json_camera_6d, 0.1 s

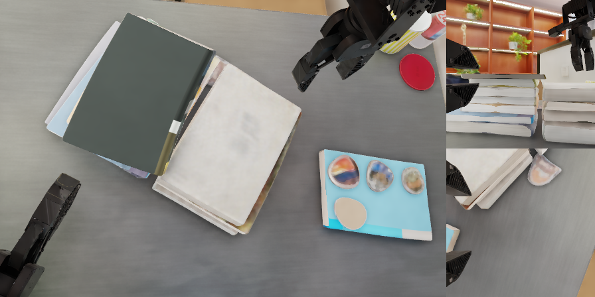R 168 -118 711, -16 34 93, 92 -30 27, 75. L -216 52 593, 41 -85 34, -24 26 94, 21. Camera 733, 24 -26 -94
{"right": {"position": [0.168, -0.118, 0.711], "rotation": [-0.371, -0.891, 0.263, 0.915, -0.302, 0.266], "gripper": 0.075}, "left": {"position": [-0.216, 0.052, 0.593], "rotation": [0.880, 0.465, 0.093, -0.235, 0.259, 0.937], "gripper": 0.021}}

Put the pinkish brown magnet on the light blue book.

{"right": {"position": [0.148, -0.137, 0.720], "rotation": [-0.265, -0.923, 0.280, 0.949, -0.197, 0.248], "gripper": 0.075}, "left": {"position": [-0.215, 0.052, 0.592], "rotation": [0.881, 0.464, 0.092, -0.234, 0.258, 0.937], "gripper": 0.022}}
